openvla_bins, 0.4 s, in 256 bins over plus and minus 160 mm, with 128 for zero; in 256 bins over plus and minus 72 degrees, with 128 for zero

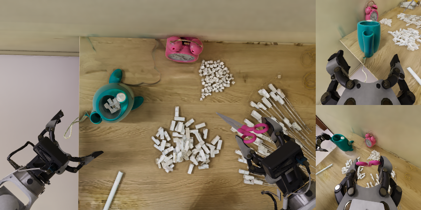R 193 51 756, -54 -76 35, 83 -56 6, 61. L -176 60 867, 67 -68 29, 68 72 12, 119. Camera 949, 9 7 -99

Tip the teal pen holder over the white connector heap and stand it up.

128 128 128 128 128 128 42 141 117 132 128 128 128 255
